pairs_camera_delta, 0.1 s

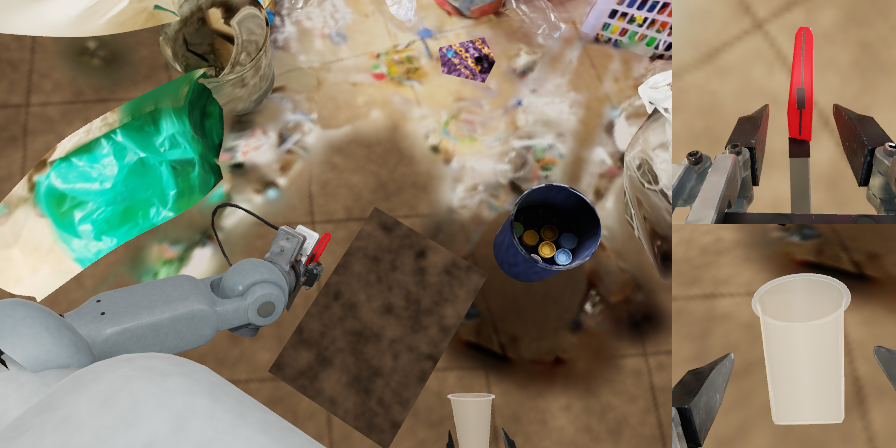R 241 358 1067, -3 -55 84, 100 -4 1, 90. L -54 65 1165, 21 -11 97, 88 45 -14, 43. Camera 1187, 0 -29 -96

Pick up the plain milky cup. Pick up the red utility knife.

R: position x=+0 y=-2 z=+17 rotation rx=+0.1 ry=+0.1 rz=+0.5 grip=-13 | L: position x=+1 y=+3 z=+15 rotation rx=-0.1 ry=-0.3 rz=+0.5 grip=-1
